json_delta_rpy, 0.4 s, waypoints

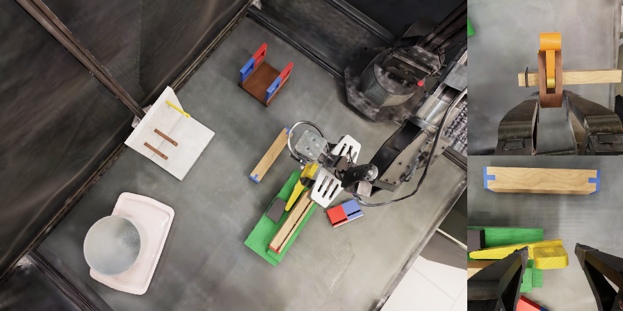R 20 -151 77, 35 5 -93, 12 -99 -1, 50. L -180 153 126, 1 -6 -100, -99 15 -1, 24. Camera 97 35 766, 12 -14 -98, -77 -64 0

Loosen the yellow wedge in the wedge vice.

{"right": {"position": {"x": -10.9, "y": -0.3, "z": 26.8}, "rotation": {"roll": -0.1, "pitch": 0.2, "yaw": 0.9}, "grip": 0.79}, "left": {"position": {"x": 0.0, "y": 0.1, "z": 0.1}, "grip": 0.00}}
